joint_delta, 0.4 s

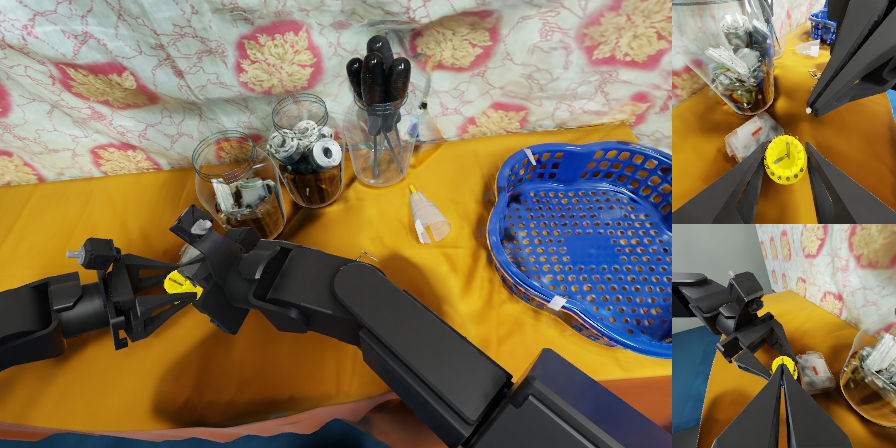R joints -46 4 63 -62 -46 27 15, 476 185 114, 20 93 -30, 97 -24 -10, 2. L joints 23 -40 -29 75 39 -41 -18, 482 222 59, 53 -70 -47, -79 -61 1, 45. Camera 309 -53 488, 54 14 -83, 11 -99 -10

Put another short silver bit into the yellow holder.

R447438543660581630313498 L500500501503500502500488
